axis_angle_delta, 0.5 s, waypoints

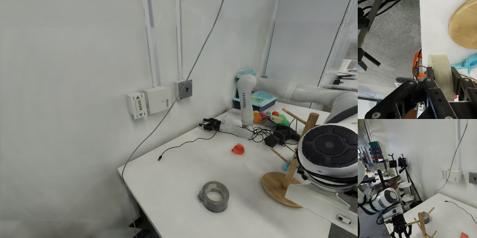R 395 -60 158, -12 -68 -72, 99 -3 -14, 26. Camera 441 470 560, 70 -55 -45, -64 -77 -5

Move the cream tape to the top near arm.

position: -2.4 -0.3 16.9; rotation: 0.31 0.95 -0.03 3.8; gripper: 0.0
